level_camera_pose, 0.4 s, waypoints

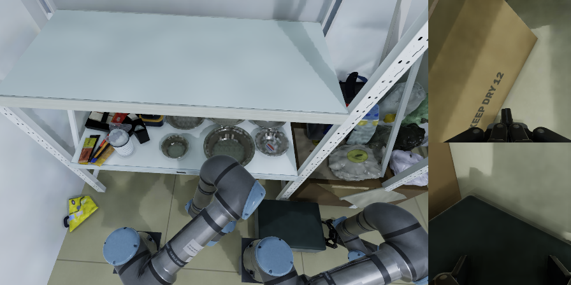R 638 1394 271, -54 66 52, -5 59 -81, 87. L 122 1221 432, 17 69 71, 39 61 -69, 1. Camera 1029, 1 85 52, 100 -2 0
R659849318446566552495559419087 L531805358517569571539561431001

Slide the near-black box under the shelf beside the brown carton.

R651848318446567551495558419087 L528802354517575564543553427000
